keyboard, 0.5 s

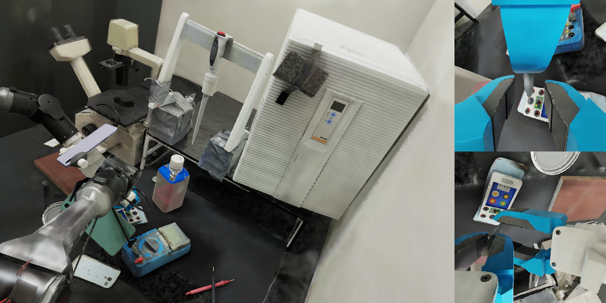R -94 670 641, -4 80 59, -84 -35 42, 10. L -99 707 670, 76 62 -19, -56 48 -68, 35. Camera 806, 16 56 81, 96 -28 0

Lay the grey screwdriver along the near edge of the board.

R> r1 x10 L> d1 r1 x35
